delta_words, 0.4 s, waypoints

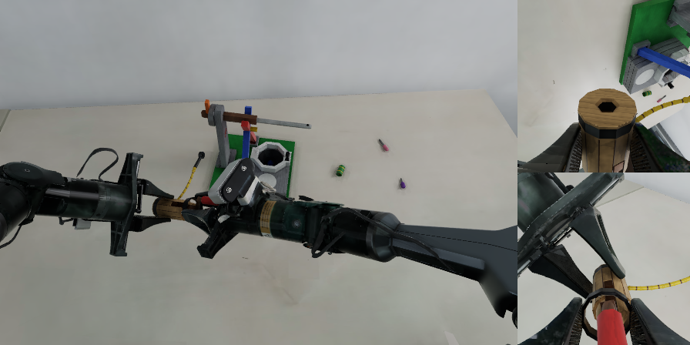R -104 506 275, -88 36 33, 41 20 89, 35. L -170 538 292, 63 72 29, 12 -46 88, 35. Camera 714, 0 83 56, 100 0 0

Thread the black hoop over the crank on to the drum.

R right 3 down 8 away 3 tipaway 2 tipleft 7 close 12 L right 0 tipaway 0 close 12
